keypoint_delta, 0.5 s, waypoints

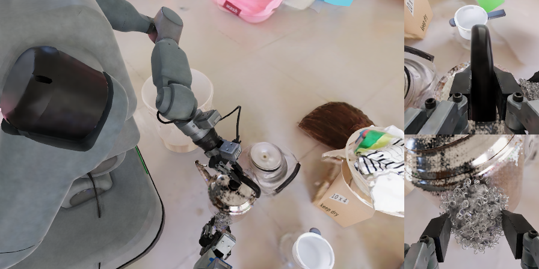R 62 717 158, 26 57 78, 84 27 -48, 49. L 116 579 248, 61 68 -41, -55 0 -83, 19. Camera 913, 0 82 58, 100 0 0

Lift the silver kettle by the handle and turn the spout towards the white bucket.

R503502503531509481466489518 L500500500510500516489501485
